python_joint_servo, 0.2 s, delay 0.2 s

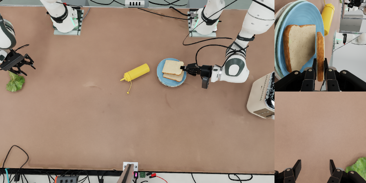R joints -48 2 25 -151 40 153 -102, 417 -665 84, 20 25 -95, 68 -73 -5, 62. L joints 3 28 1 -132 -64 100 68, 389 317 99, -29 -90 -32, -6 -32 95, 16. Camera 868 33 1051, -32 0 -95, -1 100 0
right.servo_j([-0.832, 0.038, 0.432, -2.630, 0.697, 2.675, -1.778])
right.gripper.move(0.062)
left.servo_j([0.058, 0.482, 0.010, -2.297, -1.125, 1.751, 1.186])
left.gripper.move(0.016)

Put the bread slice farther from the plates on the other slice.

right.servo_j([-0.878, 0.096, 0.336, -2.554, 0.573, 2.711, -1.607])
left.servo_j([0.068, 0.527, -0.002, -2.255, -1.166, 1.737, 1.226])
